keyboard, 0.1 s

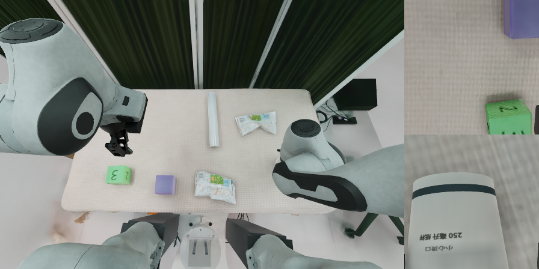R 366 718 134, 26 95 -17, -32 -8 -94, 85. L -207 468 184, 0 100 -4, -6 -4 -100, 85. Camera 766, 0 92 38, 100 -1 0

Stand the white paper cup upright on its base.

R> r1 w2 l2 x1
